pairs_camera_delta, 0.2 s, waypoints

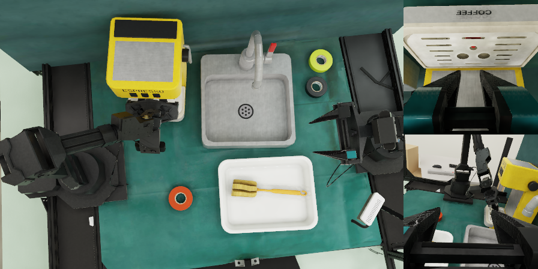R 281 7 929, -99 12 -4, -12 -99 6, 67. L -142 -104 1176, 2 -39 92, -100 -4 1, 23. Camera 1218, 0 -18 -98

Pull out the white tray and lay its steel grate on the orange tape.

R: position x=+0 y=+0 z=+0 | L: position x=-2 y=-4 z=+9 rotation rx=+0.1 ry=-0.1 rz=+0.3 grip=+1
